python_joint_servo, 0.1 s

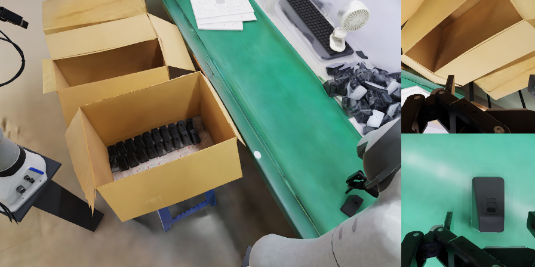R joints -11 14 -17 -140 2 138 -9, 355 -679 38, -27 9 -96, 34 94 0, 88. L joints 2 -63 9 -161 5 126 7, 350 533 397, 49 1 -87, 0 100 1, 87. Camera -73 -268 962, 44 18 -88, 39 -92 0
right.servo_j([-0.189, 0.253, -0.294, -2.446, 0.039, 2.405, -0.160])
right.gripper.move(0.088)
left.servo_j([0.035, -1.108, 0.154, -2.805, 0.093, 2.200, 0.126])
left.gripper.move(0.087)

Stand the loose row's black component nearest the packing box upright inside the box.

right.servo_j([-0.194, 0.268, -0.290, -2.451, 0.050, 2.425, -0.169])
